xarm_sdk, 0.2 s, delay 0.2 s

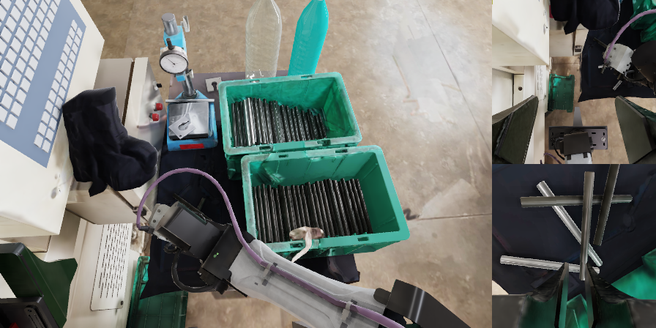R 245 63 58, 40 32 -86, 87 -41 26, 17. L 155 234 369, 81 -1 -59, -1 -100 0, 87. Camera 107 -10 706, 43 -2 -90, -5 -100 0
right.set_servo_cartesian([245.0, 62.9, 57.7, 163.3, -26.7, 72.3])
right.set_gripper_position(171)
left.set_servo_cartesian([154.6, 234.3, 368.9, -179.6, -53.8, -0.9])
left.set_gripper_position(849)

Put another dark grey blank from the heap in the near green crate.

right.set_servo_cartesian([254.2, 56.9, 57.7, 160.5, -26.1, 73.1])
right.set_gripper_position(169)
left.set_servo_cartesian([154.9, 234.2, 369.0, -179.6, -53.8, -0.9])
left.set_gripper_position(850)
